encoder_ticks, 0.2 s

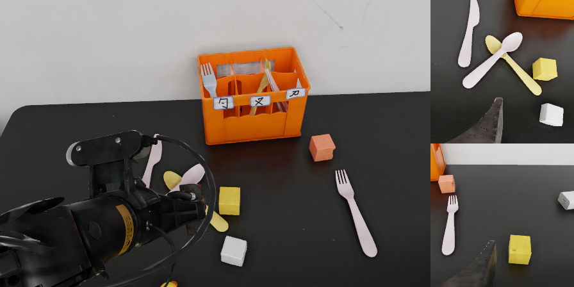R joints -5 -1 2 -3 24 1, 170 -317 126, 92 -11 -38, -10 -99 5, 100. L joints -46 69 -40 36 30 -76, 264 115 156, 61 -25 -75, -8 -96 26, 87. Camera 18 38 558, 66 2 -75, -1 -100 -4
1993,2037,2066,2019,2326,2060,100,1526,2837,1590,2455,2385,1183,87

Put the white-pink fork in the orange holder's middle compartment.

1993,2037,2066,2019,2326,2060,100,1470,2942,1496,2481,2431,1112,87
